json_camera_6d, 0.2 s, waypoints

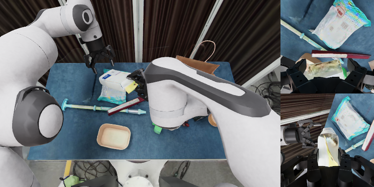R -34 -46 643, -67 -21 71, 27 83 49, 38. L -181 -125 783, 19 77 61, 81 -47 34, 85. Camera 872, -1 -41 -91
{"right": {"position": [-0.034, -0.046, 0.643], "rotation": [0.691, -0.521, 0.500, 0.268, 0.828, 0.492], "gripper": 0.038}, "left": {"position": [-0.181, -0.125, 0.783], "rotation": [-0.549, -0.433, 0.715, 0.815, -0.468, 0.342], "gripper": 0.085}}

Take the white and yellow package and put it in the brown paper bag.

{"right": {"position": [-0.023, -0.060, 0.620], "rotation": [0.723, -0.467, 0.510, 0.251, 0.864, 0.436], "gripper": 0.025}, "left": {"position": [-0.212, -0.149, 0.793], "rotation": [-0.550, -0.450, 0.704, 0.818, -0.460, 0.345], "gripper": 0.085}}
